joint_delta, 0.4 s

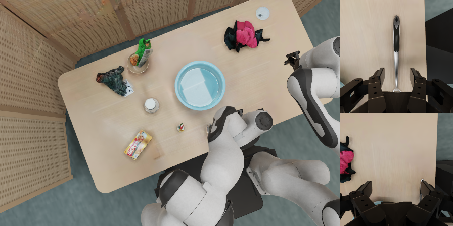R joints -7 -24 -12 -140 -6 117 30, 394 -394 322, 0 -1 -100, -100 0 0, 85. L joints -20 14 -38 -137 16 147 -23, 251 -179 108, 0 1 -100, -100 5 0, 45. Camera 325 154 1329, 7 -2 -100, -32 -95 -1

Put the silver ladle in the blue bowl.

R500499500498500500501500 L482526515516524505474501
